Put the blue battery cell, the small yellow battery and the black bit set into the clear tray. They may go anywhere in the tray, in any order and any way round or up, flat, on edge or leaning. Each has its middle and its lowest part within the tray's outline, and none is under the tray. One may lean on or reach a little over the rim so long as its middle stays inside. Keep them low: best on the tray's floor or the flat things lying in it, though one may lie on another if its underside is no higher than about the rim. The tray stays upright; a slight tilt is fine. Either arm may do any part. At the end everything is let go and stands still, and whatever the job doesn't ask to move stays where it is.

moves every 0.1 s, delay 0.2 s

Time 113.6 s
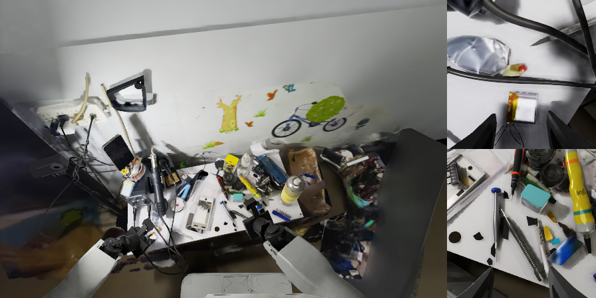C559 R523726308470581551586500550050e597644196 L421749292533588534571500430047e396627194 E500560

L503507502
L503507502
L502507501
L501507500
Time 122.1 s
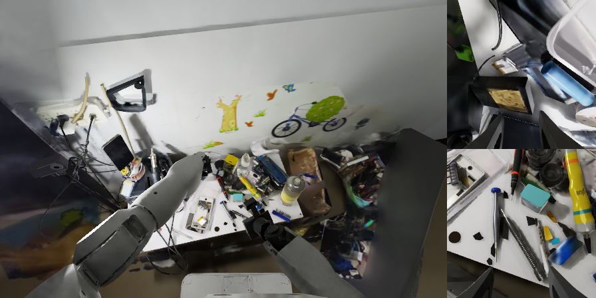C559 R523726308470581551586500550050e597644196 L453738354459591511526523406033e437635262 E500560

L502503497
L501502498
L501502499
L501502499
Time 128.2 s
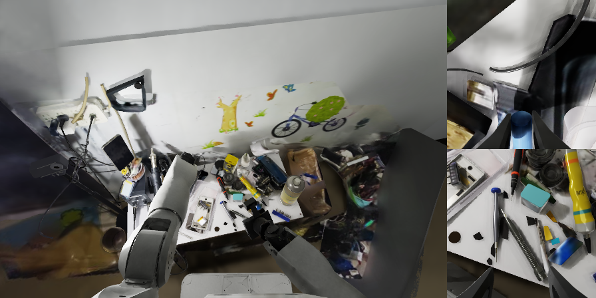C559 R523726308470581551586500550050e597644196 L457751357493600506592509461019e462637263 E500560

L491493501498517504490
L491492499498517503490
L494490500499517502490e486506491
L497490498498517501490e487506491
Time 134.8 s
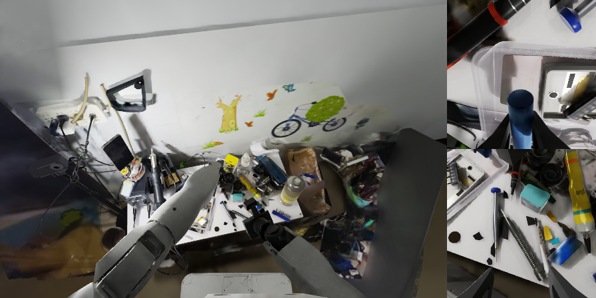C559 R523726308470581551586500550050e597644196 L479746342481598504480500402019e448640254 E500560

L506504503500500499511
L506498504500500499508
L503499503
L502500502
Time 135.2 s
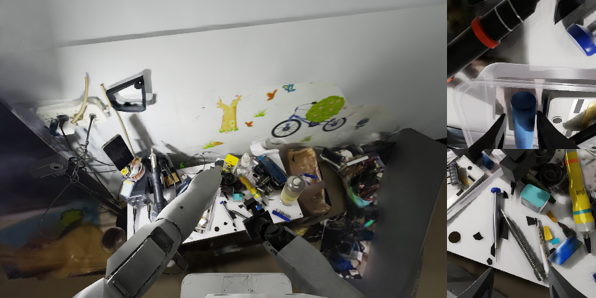C559 R523726308470581551586500550050e597644196 L480752342481598504479500402028e454640255 E500560

L502500501
L502485500
L501469500
L499458499501499498505
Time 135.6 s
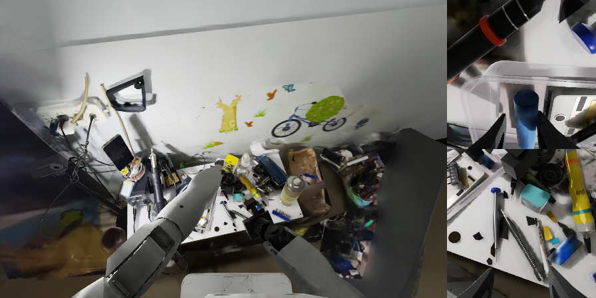C559 R523726308470581551586500550050e597644196 L480750342481598504480500402028e452640255 E500560

L495458492501498498505
L496457480500494495516
L498458468499492492514
L499477475499495495509
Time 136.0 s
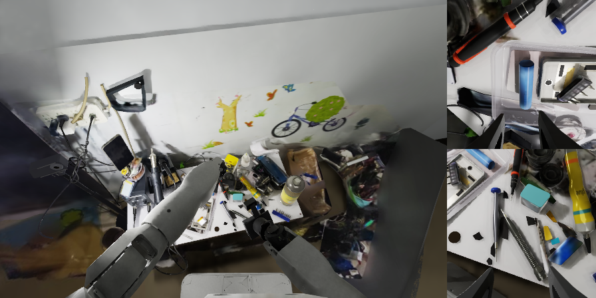C559 R523726308470581551586500550050e597644196 L482733341484599504483501402034e442641250 E500560

L497496488
L499505496
L502502500
L502501500
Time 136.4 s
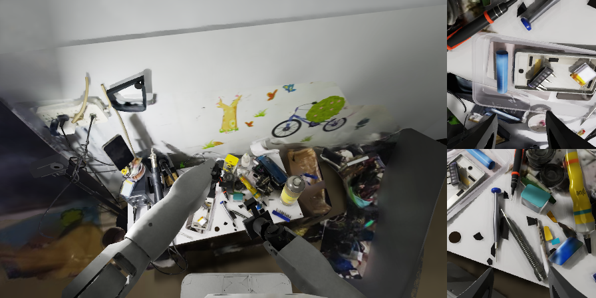C559 R523726308470581551586500550050e597644196 L480725333490599501489500401045e434642242 E500560

L502501500
hold
hold
hold
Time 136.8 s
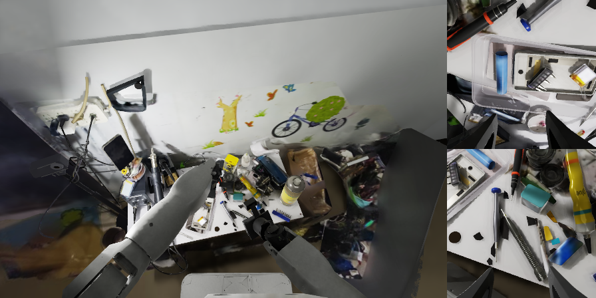C559 R523726308470581551586500550050e597644196 L481725333490599501489500401045e434642242 E500560

hold
hold
hold
hold
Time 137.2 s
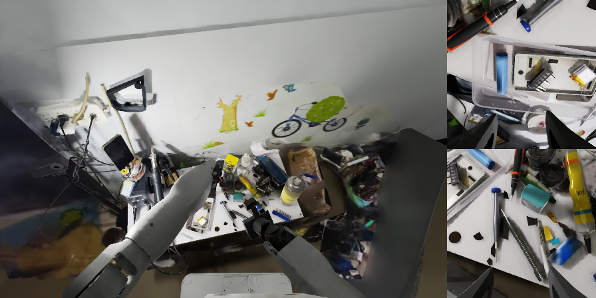C559 R523726308470581551586500550050e597644196 L481725333490599501489500401045e434642242 E500560

hold
hold
hold
hold
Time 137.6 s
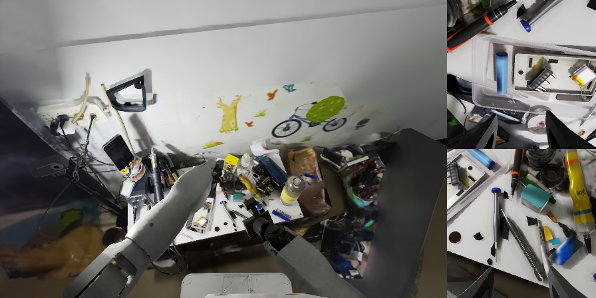C559 R523726308470581551586500550050e597644196 L481725333490599501489500401045e434642242 E500560

hold
hold
hold
hold
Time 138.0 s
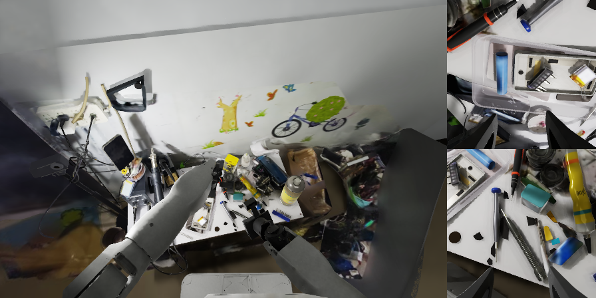C559 R523726308470581551586500550050e597644196 L481725333490599501489500401045e434642242 E500560

done
